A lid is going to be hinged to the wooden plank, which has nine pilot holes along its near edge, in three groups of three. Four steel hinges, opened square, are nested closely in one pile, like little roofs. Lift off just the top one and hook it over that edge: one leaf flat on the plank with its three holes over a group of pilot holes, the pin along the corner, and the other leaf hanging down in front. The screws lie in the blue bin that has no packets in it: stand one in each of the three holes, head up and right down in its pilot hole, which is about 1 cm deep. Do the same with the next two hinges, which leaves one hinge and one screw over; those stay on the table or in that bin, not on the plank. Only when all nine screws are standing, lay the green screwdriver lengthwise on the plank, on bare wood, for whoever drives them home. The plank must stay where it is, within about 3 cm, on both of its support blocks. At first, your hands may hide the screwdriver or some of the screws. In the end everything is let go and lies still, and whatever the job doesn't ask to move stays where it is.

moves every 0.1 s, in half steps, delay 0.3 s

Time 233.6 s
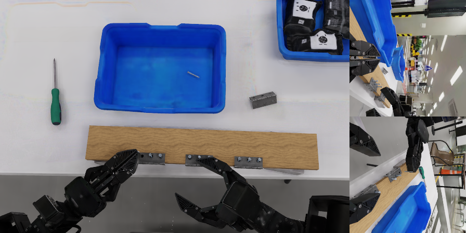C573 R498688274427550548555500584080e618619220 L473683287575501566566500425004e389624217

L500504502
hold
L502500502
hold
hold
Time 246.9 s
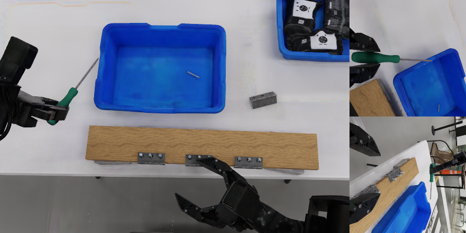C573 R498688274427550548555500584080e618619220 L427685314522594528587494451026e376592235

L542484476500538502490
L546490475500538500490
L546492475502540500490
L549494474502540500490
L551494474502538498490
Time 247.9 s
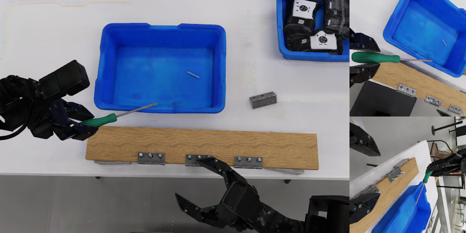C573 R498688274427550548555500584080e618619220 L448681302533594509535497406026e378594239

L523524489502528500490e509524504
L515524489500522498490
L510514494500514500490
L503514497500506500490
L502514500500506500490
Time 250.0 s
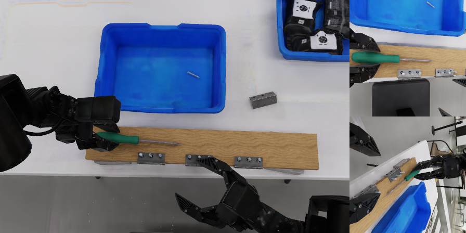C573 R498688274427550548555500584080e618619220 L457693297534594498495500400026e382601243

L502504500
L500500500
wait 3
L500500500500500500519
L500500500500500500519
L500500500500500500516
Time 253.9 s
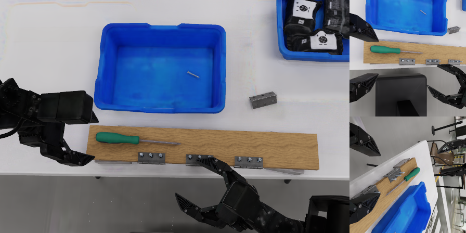C573 R498688274427550548555500584080e619618220 L452668290534594499496501400069e375586234

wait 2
R508482490
R517466477
R523454468
R525450462
R525448460
R525450458
R514472474
R503492488
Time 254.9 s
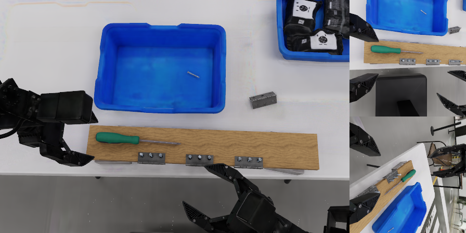C573 R503677269427549548555499584080e624611217 L452668290534594499496500400069e375586234

hold
hold
hold
hold
hold
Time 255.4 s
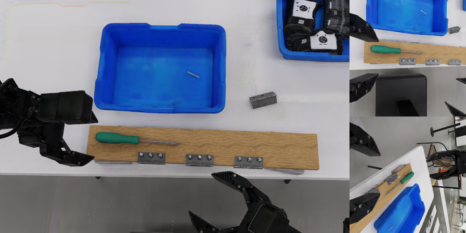C573 R505672265427550548555499584080e627605215 L452668290534594499496500400069e375586234

hold
hold
hold
hold
hold
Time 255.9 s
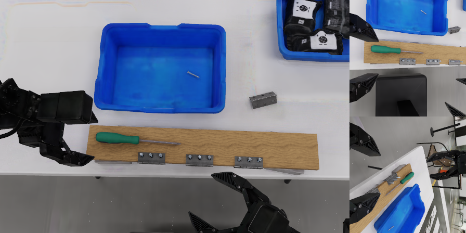C573 R505672264427550548555500584080e627605215 L452668290534594499496500400069e375586234

hold
hold
hold
hold
hold
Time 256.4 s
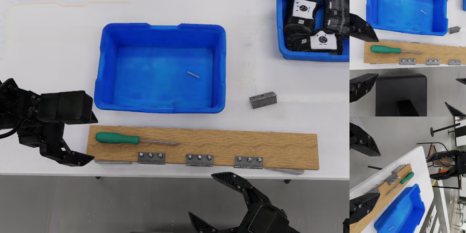C573 R505672264427550548555500584080e627605215 L452668290534594499496500400069e375586234

done
